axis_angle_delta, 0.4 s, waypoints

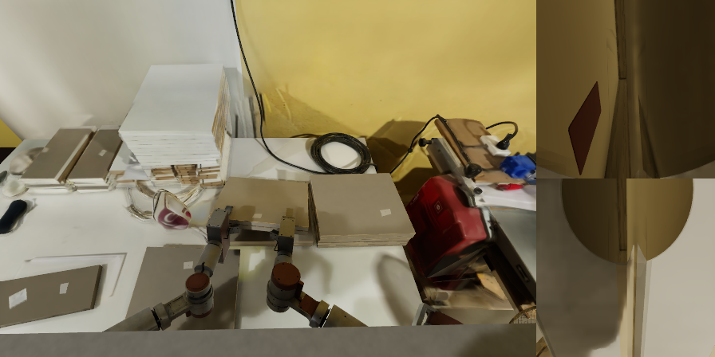R 511 -65 138, 93 -16 -34, 34 -5 94, 84. L 551 144 135, 93 -15 -35, -34 5 -94, 38. Base. Head 0 50. Camera 58 3 909, 65 0 -76, -2 -100 -1

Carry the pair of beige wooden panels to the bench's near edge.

right position: 0.8 -0.1 -0.2; rotation: -0.41 -0.80 0.44 0.5
left position: 0.0 0.0 0.0; gripper: 0.0
base: 0.0 0.0 0.0
head: 0.0 -0.1
